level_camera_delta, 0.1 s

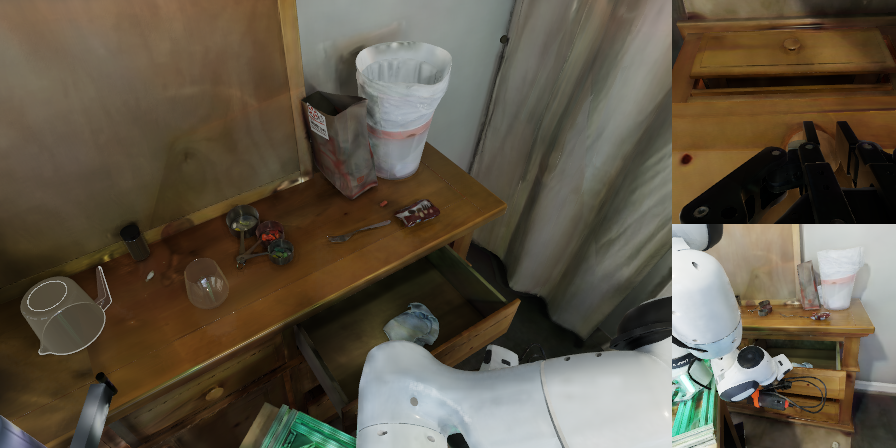R 254 1040 455, -29 85 44, -86 -3 -51, 20. Camera 860, -1 73 69, 100 1 0

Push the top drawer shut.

R505505505503499499501
